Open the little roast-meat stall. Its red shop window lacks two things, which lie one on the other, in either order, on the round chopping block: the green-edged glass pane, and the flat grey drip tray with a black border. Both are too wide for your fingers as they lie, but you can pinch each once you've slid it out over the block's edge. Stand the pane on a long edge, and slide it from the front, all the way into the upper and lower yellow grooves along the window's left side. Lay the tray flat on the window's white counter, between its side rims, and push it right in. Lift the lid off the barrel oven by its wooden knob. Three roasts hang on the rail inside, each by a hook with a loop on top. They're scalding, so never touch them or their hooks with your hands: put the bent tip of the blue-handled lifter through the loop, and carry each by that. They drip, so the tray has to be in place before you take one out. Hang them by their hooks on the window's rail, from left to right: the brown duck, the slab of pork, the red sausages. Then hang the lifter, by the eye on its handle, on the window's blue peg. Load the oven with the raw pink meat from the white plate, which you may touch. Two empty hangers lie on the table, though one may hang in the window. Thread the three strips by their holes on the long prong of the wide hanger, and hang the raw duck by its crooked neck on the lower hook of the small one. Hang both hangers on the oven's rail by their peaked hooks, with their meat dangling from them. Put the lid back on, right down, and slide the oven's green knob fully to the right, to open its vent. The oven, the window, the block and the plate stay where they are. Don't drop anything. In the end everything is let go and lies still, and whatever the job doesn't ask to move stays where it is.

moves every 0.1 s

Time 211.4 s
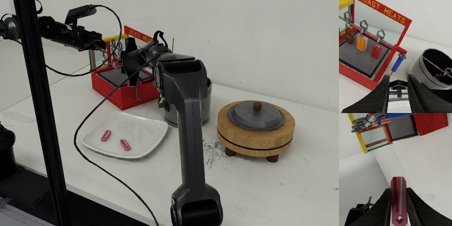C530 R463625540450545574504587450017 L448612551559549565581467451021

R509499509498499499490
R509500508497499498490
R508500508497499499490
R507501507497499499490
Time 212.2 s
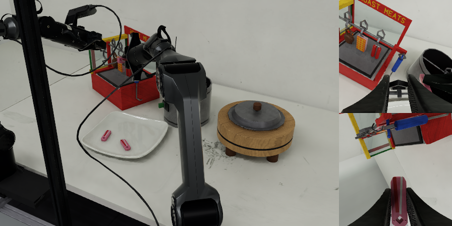C530 R466624547451546574505586449017 L448612551559549565581467451021

R500503502
R500503500
R501503498
R501502498
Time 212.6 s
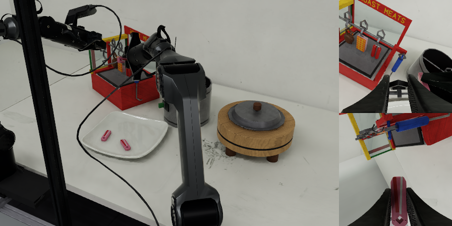C530 R466624547451547574505586449017 L448612551559549565581467451021

R501502498
R501502498
R501502499
hold
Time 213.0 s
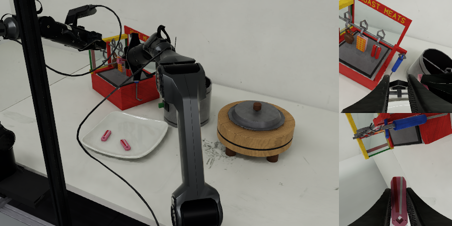C530 R465624547450548573505585448017 L448612551559549565581467451021

hold
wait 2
R500501501
R498501502501501499490
R496502503
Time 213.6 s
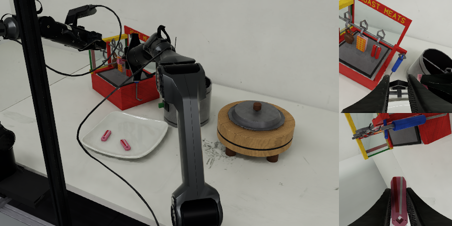C530 R465625547451548572506585447017 L448612551559549565581467451021

R496502504
R494501504
R492500504
R492499504
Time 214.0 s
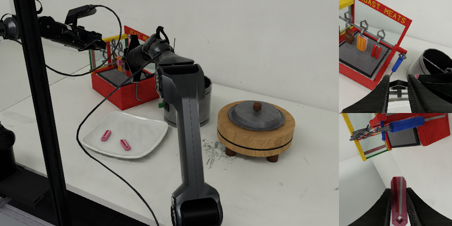C530 R465626548451549572506585447017 L448612551558549565581467452021

R492499504
R491500504
R490501504
R490501503
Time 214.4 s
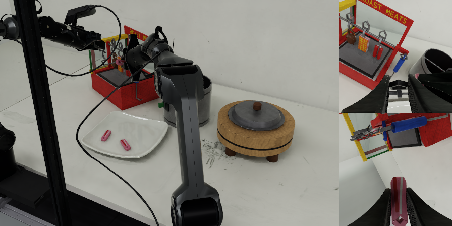C530 R464626549452549573506585447017 L447612552558549565581468452021

R491500502 L502500499
R492500501 L503499499
R492501501 L503499499
R492501501 L502499499
R492501501 L502499499
